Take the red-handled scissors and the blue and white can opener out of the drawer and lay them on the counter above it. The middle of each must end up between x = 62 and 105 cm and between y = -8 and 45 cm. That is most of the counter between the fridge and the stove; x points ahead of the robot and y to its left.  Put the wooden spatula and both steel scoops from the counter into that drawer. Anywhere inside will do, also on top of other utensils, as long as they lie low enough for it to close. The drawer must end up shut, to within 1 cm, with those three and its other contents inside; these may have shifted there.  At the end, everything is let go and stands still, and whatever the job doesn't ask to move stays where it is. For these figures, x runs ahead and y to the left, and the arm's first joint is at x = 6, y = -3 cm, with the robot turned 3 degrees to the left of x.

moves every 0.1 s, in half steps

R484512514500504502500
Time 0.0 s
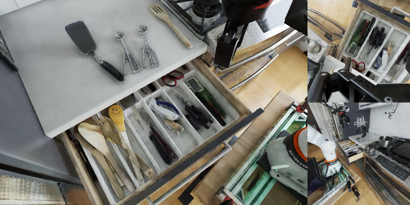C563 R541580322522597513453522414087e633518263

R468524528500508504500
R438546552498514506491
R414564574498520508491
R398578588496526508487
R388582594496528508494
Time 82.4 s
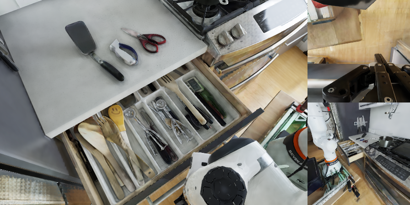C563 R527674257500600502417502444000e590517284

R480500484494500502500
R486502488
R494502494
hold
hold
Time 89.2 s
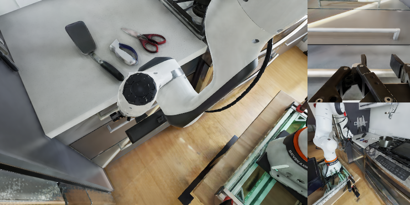C563 R474669325480594528418499443049e570529307

R568440440500504498526
R568444446502502496530
R566448452502502496521
R560460462502500496517
R554472470502500496508
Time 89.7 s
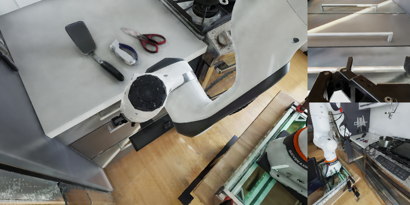C563 R479660318480594528417498444086e578523301

R546484478
R542492482
R536498484
R534500484
R534500484
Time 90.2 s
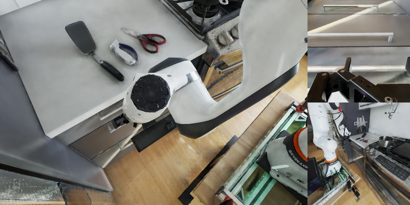C563 R480659318480594528417499444088e580522300

R534498484
R528496486
R520494492
R510494496
R504498500
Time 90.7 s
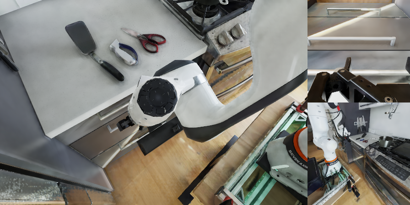C563 R485659316481594528417500444088e582520298

hold
R496502500
R494504500
R494504500
R494504500
R494504500
R494504500
R494504500
R494504500
R494504500
R494504500
R494502502
R496502502
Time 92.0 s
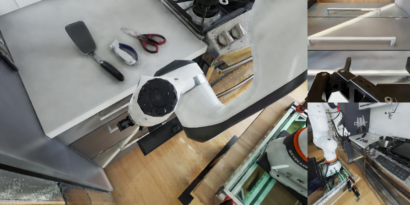C563 R484659316481594528417500444088e582520298

hold
hold
hold
hold
hold
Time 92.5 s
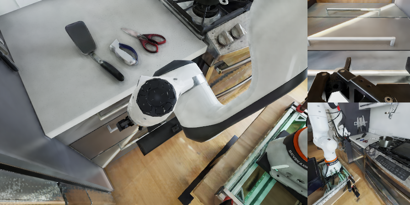C563 R484659316481594528417500444088e582521298

hold
hold
hold
hold
hold
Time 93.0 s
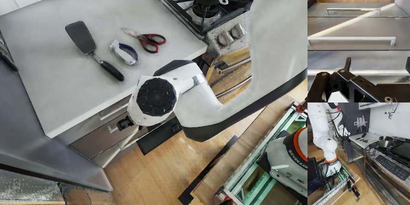C563 R484659316481594528417500444088e582521298

hold
hold
hold
hold
hold
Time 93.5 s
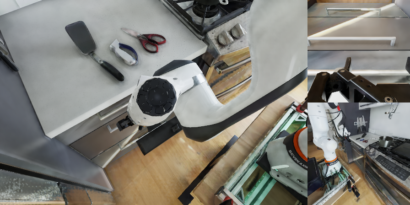C563 R484659316481594528417500444088e582521298

done
